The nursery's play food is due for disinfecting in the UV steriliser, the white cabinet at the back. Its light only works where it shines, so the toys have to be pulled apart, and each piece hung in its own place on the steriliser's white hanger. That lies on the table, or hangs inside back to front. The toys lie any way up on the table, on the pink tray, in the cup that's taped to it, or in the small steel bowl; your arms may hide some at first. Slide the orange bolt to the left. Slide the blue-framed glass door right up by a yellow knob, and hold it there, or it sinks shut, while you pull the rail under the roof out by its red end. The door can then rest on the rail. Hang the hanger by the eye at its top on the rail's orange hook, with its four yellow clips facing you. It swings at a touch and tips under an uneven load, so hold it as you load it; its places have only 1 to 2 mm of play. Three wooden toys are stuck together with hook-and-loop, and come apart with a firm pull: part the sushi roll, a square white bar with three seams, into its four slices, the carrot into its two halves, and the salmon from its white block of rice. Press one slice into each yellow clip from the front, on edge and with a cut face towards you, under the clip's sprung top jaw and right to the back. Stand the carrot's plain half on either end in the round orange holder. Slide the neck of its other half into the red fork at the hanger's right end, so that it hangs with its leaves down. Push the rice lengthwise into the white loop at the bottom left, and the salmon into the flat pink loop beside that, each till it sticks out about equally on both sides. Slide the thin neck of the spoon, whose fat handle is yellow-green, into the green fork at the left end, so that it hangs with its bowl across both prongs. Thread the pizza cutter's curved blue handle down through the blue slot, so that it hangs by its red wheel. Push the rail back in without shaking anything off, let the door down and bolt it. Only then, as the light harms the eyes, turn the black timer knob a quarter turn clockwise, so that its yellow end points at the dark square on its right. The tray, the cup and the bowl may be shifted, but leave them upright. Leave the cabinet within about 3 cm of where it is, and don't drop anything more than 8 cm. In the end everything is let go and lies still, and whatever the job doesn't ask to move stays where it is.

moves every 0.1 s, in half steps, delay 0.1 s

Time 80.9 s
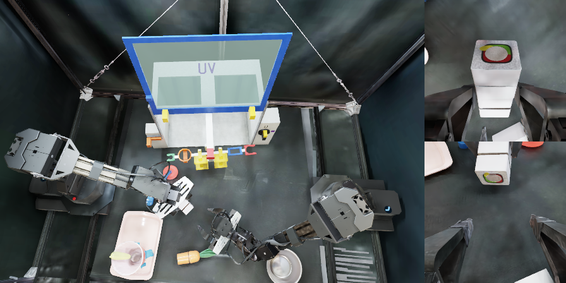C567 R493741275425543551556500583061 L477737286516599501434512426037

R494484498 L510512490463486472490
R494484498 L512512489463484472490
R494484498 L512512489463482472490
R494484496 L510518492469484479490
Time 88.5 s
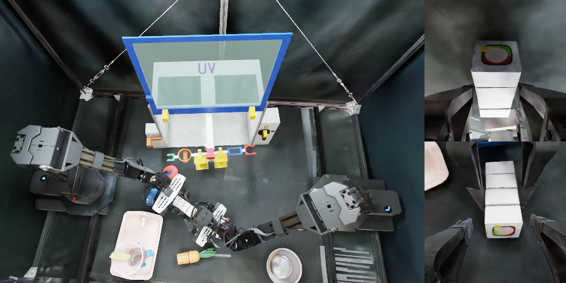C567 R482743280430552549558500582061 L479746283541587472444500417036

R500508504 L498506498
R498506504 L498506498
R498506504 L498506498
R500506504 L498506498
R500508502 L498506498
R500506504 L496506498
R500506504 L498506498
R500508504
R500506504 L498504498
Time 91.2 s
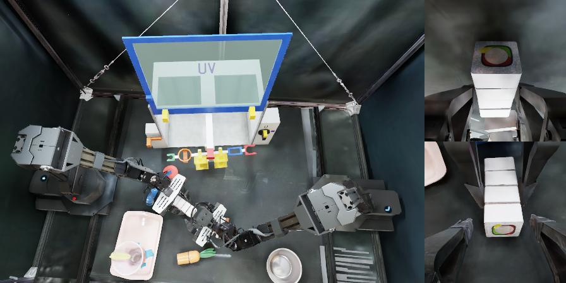C567 R482745280431552549558500582061 L479746283541587472444500417036

L498502498
R500504502
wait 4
R500500502500500500460
R500498500500500500460
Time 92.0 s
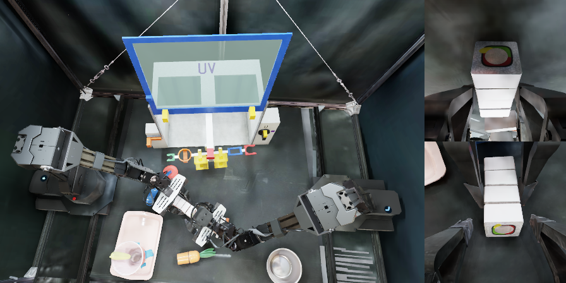C567 R481745280431552550558500581049 L479746283541587472445499417036

R500500500500500500460
R498500500500498500464
R500500500500498500464
R500498498500498500464
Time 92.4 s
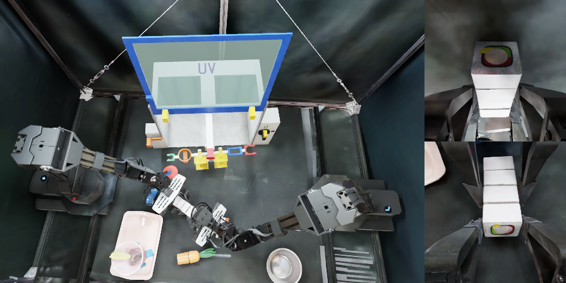C567 R482745281431552550558500581037 L479746283541587472444500417036

R500500498
hold
R502498496
R506498496
R514496489
R523494485
R531488478
R537480472
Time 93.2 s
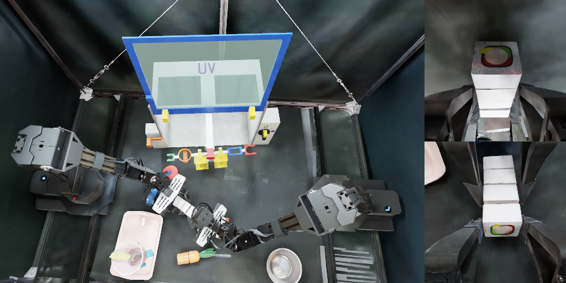C567 R484746280431553550559500581037 L479746283541587472445499417036

R541464472500500500490
R541448474500502502490
R548440490502514504490
R550436504504524504490
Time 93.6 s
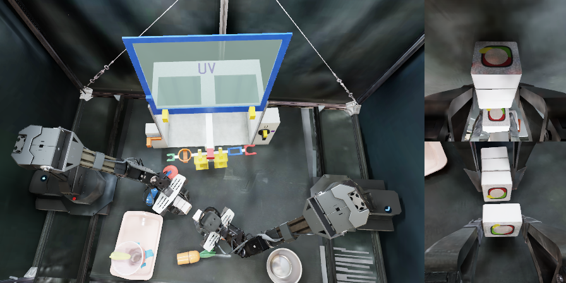C567 R490740276433552553561500579037 L479746283541587472445499417036

R549440518504534504490
R549446528506540502490
R540446534504544504490 L500500500502500500521
R534444534504544506490 L498500500500500500521
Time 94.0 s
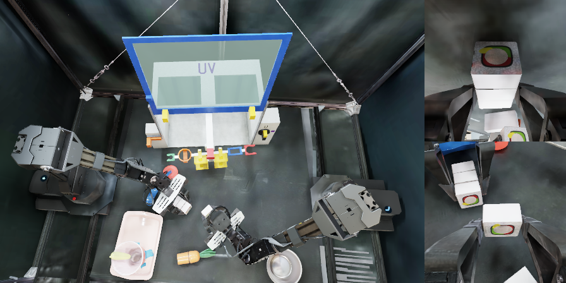C567 R498733282447549569578497562037 L479747283541587472445499417038

R530448539504544506490 L498498500500500500518
R526452543506544504490 L502496506
R524458551506544504490 L495478512
R525468559506546502490 L487460519
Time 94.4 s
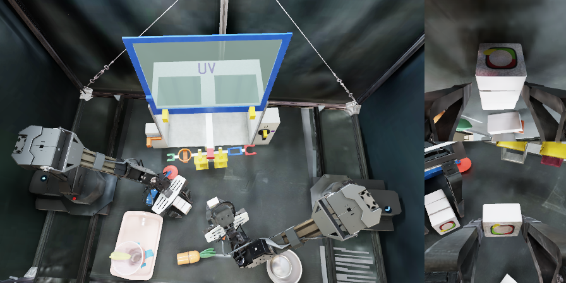C567 R503725289466545582592499539037 L478747282539588472443499418056

R525476567506546502490 L483440525502498494500
R525480569508546500490 L481432529504500492500
R523482571506540500490 L483440529511508487506
R521486571506536500490 L487448525519516481506
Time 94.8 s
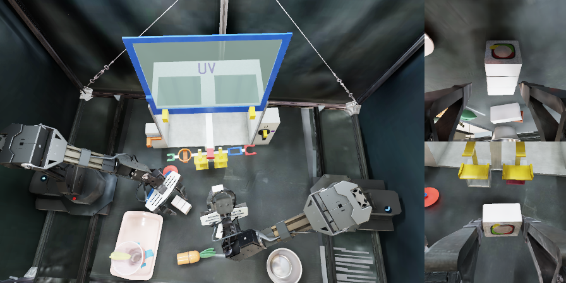C567 R507721300489542590599499513037 L473738285540588472441501419058

R515490555504524500490 L493458520525520477500
R506494542502514500490 L495462516527524473500
R501500522 L497462514529526471500
R498500508 L497462514529526471500
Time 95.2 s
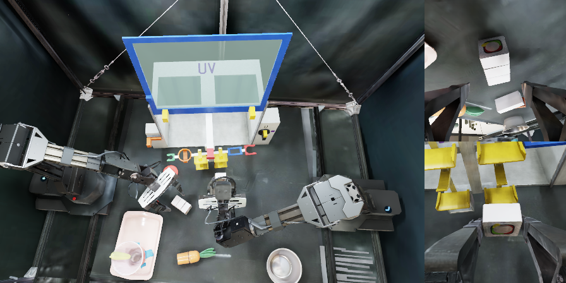C567 R509720309500541591600499501037 L471732287547586479431521430061

L499460514529524471500
L499460514531524470500
L499458514531524468500
L497458514531526468500
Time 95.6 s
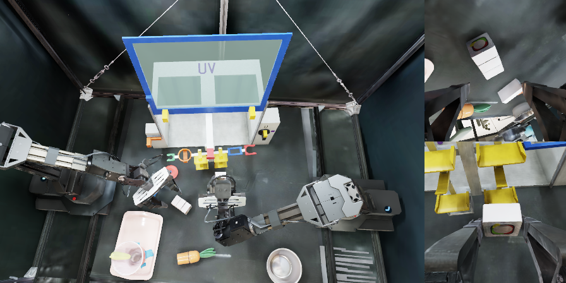C567 R509720309500541591600499501037 L469727288557581485427542447061

L497458516531524468500
L497458516531522468500
L499456516531522468500
L499456516533522468500
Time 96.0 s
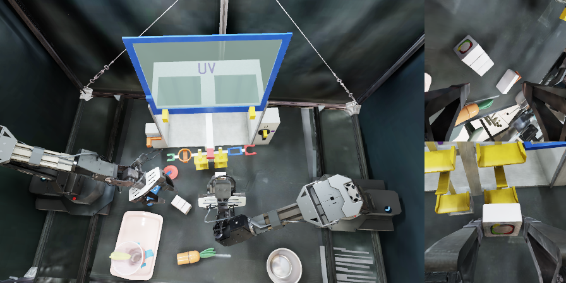C567 R509720309500541591600499501037 L467721290568573489429562466061

L497456516533522468500
L497456516532522466500
L497456516532520466500
L499454518534518466500
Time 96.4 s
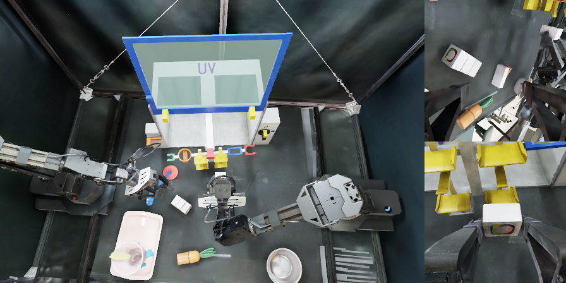C567 R509720309499541591600499501037 L465715292578562492438577488061

L499454518535516468500
L497456520537516468500
L497458522537514468500
L497456524539512468500
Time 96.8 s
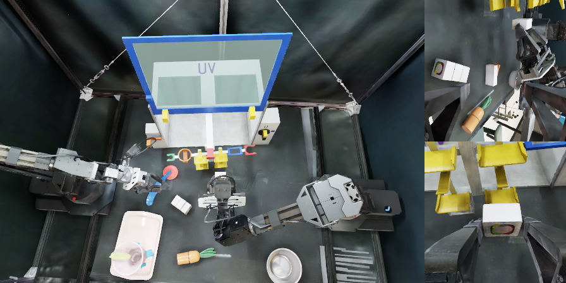C567 R509720309499541591600499501037 L463709294587549494452587511061

L497456524539510470500
L497458524539508470500
L497460524539506470500
L497460524539504472500
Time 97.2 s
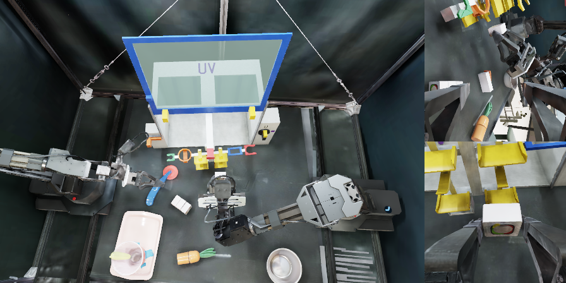C567 R509720309499541591600499501037 L462703297593536496468588535061

L497462524539504474500
L497462526539502474500
L497466530541502476500
L497466530543502478500
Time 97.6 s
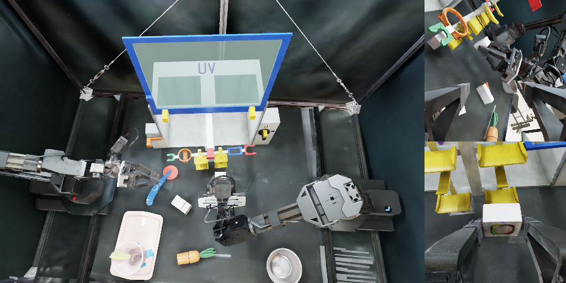C567 R509720309499541591600499501037 L460699301597523499481581556061

L497470530547502480500
L499472528547502482500
L499478528547500486500
L499482528547500488500
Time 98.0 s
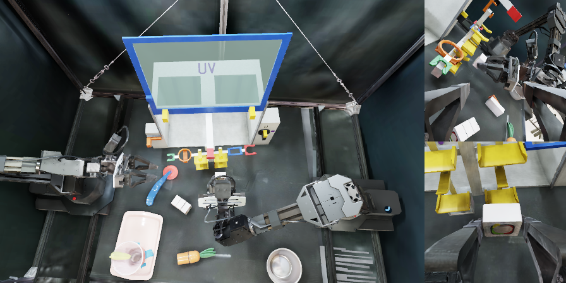C567 R509720309499541591600499501037 L459696305599514503489565576061

L499486530548500490500
L502490532548500492500
L503502530550500498500
L503506530548500502500
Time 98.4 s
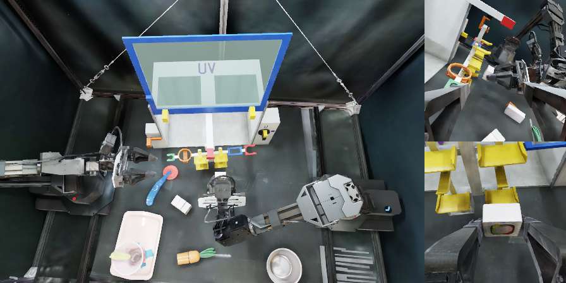C567 R509720309499541591600499501037 L459695310599509506491541591061

L506516532546502506500
L508524536544504508500
L510530534537506512500
L509528526527506511500
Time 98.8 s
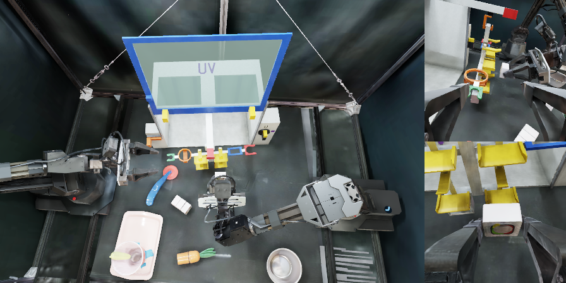C567 R509720309499541591600499501037 L459700315599514506491516598061

L509520520520506509500
L511512517516504505500
L509504516512502503500
L511498515510502502500
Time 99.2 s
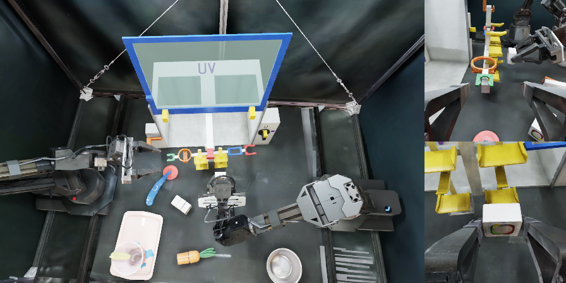C567 R509720309499541591600499501037 L460706317598521505494506600061

L511496515508502500500
L511500517508502500500
L511500515508502500500
L511494515506502500500
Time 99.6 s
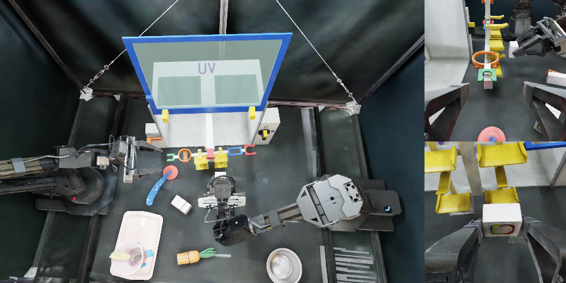C567 R509720309499541591600499501037 L460709318597524504496501600061

L509490512
L507486512
L506484510500498494500
L508484510500498494500
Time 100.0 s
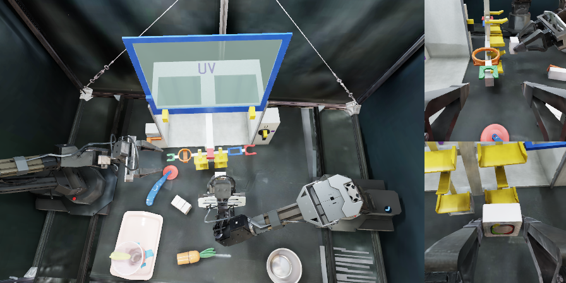C567 R509720309499541591600499501037 L460709319597526503497500600061

L508484510500498494500
L508484510502498494500
L506484510
L506484508
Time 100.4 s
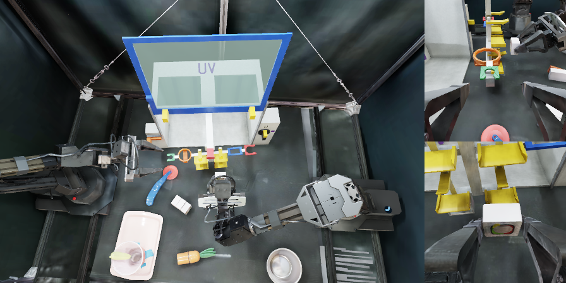C567 R509720309499541591600499501037 L460709319597525504496500600061

L506486508
L506486508
L506486508
L506486508
L506486508
L506486508
L506486508
L506486508
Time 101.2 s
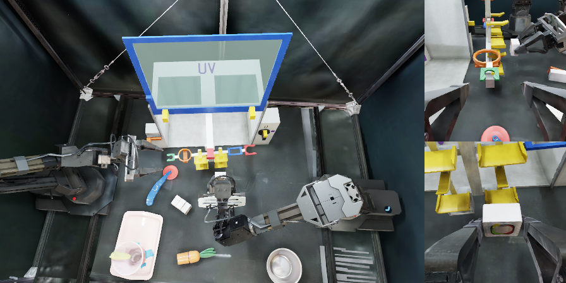C567 R509720309499541591600499501037 L460709319597525503497500600061

L506488508
L506488508
L504490506
L504490506
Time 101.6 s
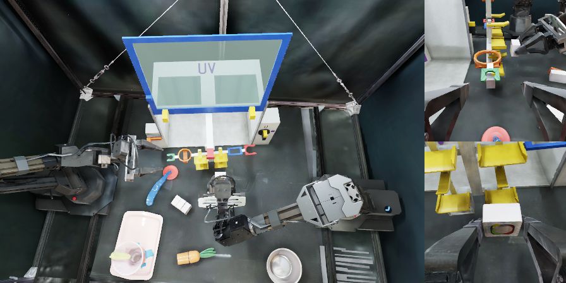C567 R509720309499541591600499501037 L461709319597524504496500600061

L504488506
L504490506
L504490506
L506490506
L504492506
L504492506
L504490506
L504490506
L514492505
L522498507
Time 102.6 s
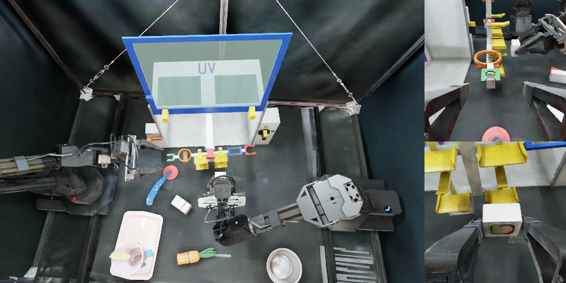C567 R509720309499541591600499501037 L461709320597524504496500600061

L542502506
L556508505
L562508507
L563506509498498494500
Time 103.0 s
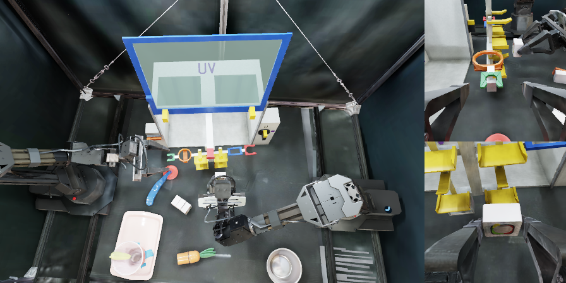C567 R509720309499541591600499501037 L468712320597525503497499600061

L542500508498498494500
L534492506500498494500
L532494506
L536492504
